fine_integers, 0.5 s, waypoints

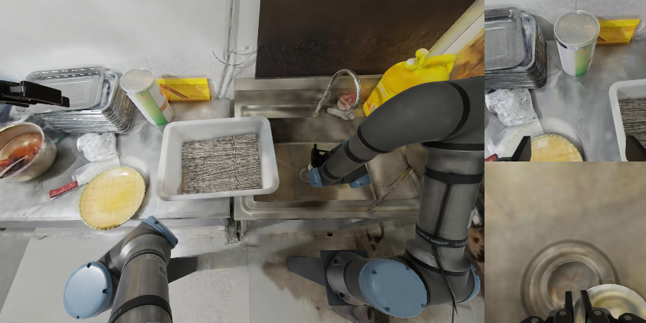R 463 -380 -201, 4 22 -97, 98 -18 0, 11. L 381 421 427, 49 0 -87, -2 -100 -1, 88. Camera 80 -8 757, 42 0 -91, -1 -100 -1
46294,-38005,-20076,-22869,-19150,-2596,1118,38096,42132,42749,-30355,312,-7905,8759

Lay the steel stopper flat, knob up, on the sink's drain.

49512,-42063,-19412,-22838,-19188,-2581,5043,38096,42132,42749,-30355,312,-7906,8760
